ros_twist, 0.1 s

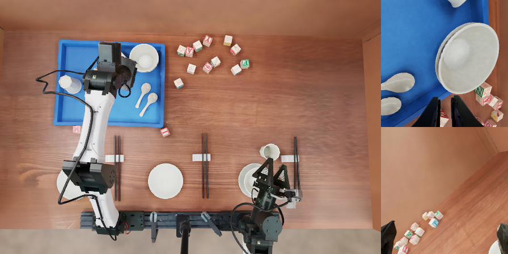R 234 -309 201, 94 -33 1, -25 -73 -63, 91. L 566 191 128, 43 -15 -89, 84 -29 45, 10. Camera 296 -4 940, 8 -3 -100, 2 -100 3

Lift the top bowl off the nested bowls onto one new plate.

right_twist: {linear: {x: 0.000, y: 0.000, z: 0.000}, angular: {x: 0.00, y: 0.00, z: 0.00}}
right_gripper: {position: 0.091}
left_twist: {linear: {x: -0.001, y: 0.001, z: 0.007}, angular: {x: -0.05, y: 0.01, z: -0.01}}
left_gripper: {position: 0.010}
